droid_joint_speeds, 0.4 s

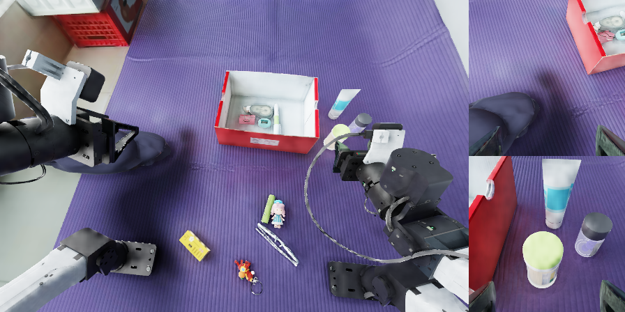R joints 18 53 15 9 15 5, 296 -259 115, 89 2 -46, 5 -100 5, 74. L joints -17 49 62 -59 0 0, 231 236 260, 67 -21 -72, -30 -95 0, 65. Camera 56 -5 560, 40 7 -92, 9 -100 -4

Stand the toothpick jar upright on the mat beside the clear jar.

[0.01, -0.10, 0.13, -0.02, -0.02, -0.01, 0.25, 0.00, 0.00, 0.00, 0.00, 0.00, 0.00, 0.32]
